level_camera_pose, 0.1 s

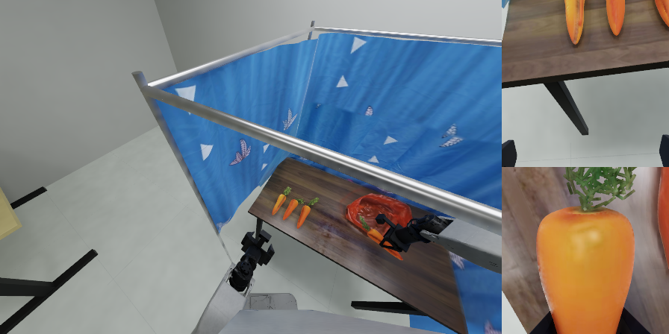R 607 738 193, -17 98 3, 80 12 59, 34. L 51 736 202, 39 61 69, 81 12 -57, 89. Base. Camera 864, 0 75 66, 100 0 0
R652685298483598503580512559034 L513684301539561569581512443089 B500500500

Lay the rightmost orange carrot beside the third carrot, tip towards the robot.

R643686304484598508591512540012
